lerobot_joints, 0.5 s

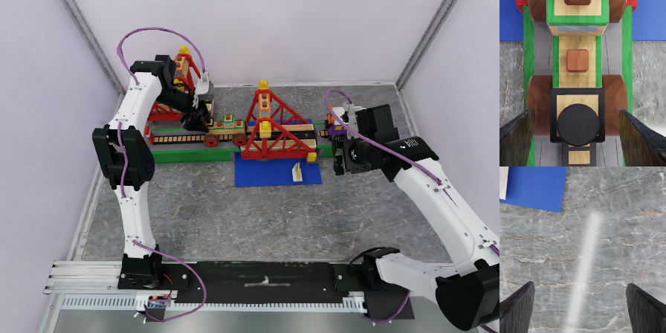R joints 16 68 62 -50 4 5, 269 -236 182, 56 10 -82, 18 -98 0, 60. L joints -4 129 126 -81 50 82, 443 167 155, 0 -77 -64, -100 -2 2, 53. Camera -110 4 850, 49 3 -87, 1 -100 -3
{"right_j1.pos": 15.6, "right_j2.pos": 67.7, "right_j3.pos": 61.7, "right_j4.pos": -49.6, "right_j5.pos": 3.5, "right_j6.pos": 4.9, "right_grip.pos": 69, "left_j1.pos": -3.6, "left_j2.pos": 129.4, "left_j3.pos": 125.6, "left_j4.pos": -80.9, "left_j5.pos": 50.4, "left_j6.pos": 82.2, "left_grip.pos": 62}

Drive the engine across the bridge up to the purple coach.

{"right_j1.pos": 15.6, "right_j2.pos": 67.7, "right_j3.pos": 61.7, "right_j4.pos": -49.6, "right_j5.pos": 3.5, "right_j6.pos": 4.9, "right_grip.pos": 70, "left_j1.pos": -4.2, "left_j2.pos": 127.3, "left_j3.pos": 122.8, "left_j4.pos": -78.0, "left_j5.pos": 49.7, "left_j6.pos": 80.6, "left_grip.pos": 63}
